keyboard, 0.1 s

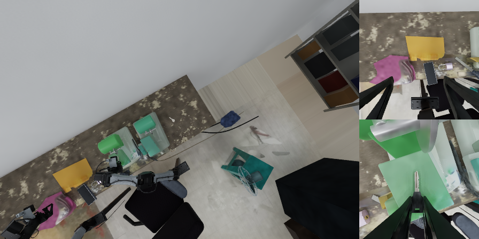R -485 1292 -171, -7 91 41, 98 -2 21, 23. L -885 1104 -440, -22 89 40, 87 -1 49, 98. Camera 1419, 0 99 14, 100 0 0

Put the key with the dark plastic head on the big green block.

R> f1 x23
